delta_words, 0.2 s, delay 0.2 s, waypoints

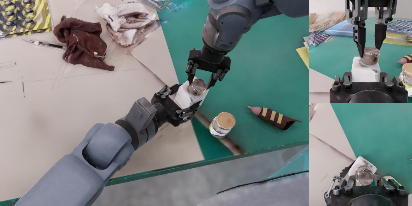R 195 738 444, 0 100 0, 98 0 -20, 39. L 190 797 450, 68 34 64, 69 0 -73, 58. Camera 852, 10 88 46, 99 -12 0

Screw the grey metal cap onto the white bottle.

R left 1 down 9 tipaway 0 close 39 L right 0 tipaway 0 close 41
